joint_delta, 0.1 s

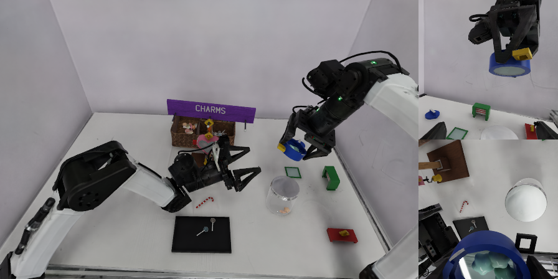R joints 22 93 101 -83 -16 43, 289 -234 264, 14 36 -92, -30 -87 -38, 68. L joints -55 135 75 78 19 -12, 298 -129 206, 24 -93 28, -97 -22 9, 84. Camera -163 -11 691, 75 0 -67, 2 -100 2

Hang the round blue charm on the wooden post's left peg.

R494522503514466552487 L490556586551515497501
